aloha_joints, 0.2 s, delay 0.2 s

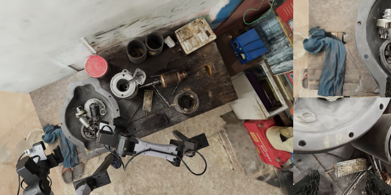R joints 56 116 133 -91 21 -9, 279 4 269, 43 2 -90, 80 -48 37, 47. L joints 11 75 99 -85 5 10, 268 347 323, 48 0 -88, -1 -100 -1, 93. Camera 292 -147 1404, 5 -1 -100, -35 -94 0
[0.192, 1.313, 1.728, -1.484, 0.095, 0.172, 0.99, 0.979, 2.026, 2.321, -1.589, 0.360, -0.152, 0.50]

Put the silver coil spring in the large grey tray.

[0.192, 1.313, 1.728, -1.484, 0.095, 0.172, 0.99, 0.979, 1.970, 2.280, -1.603, 0.366, -0.150, 0.51]
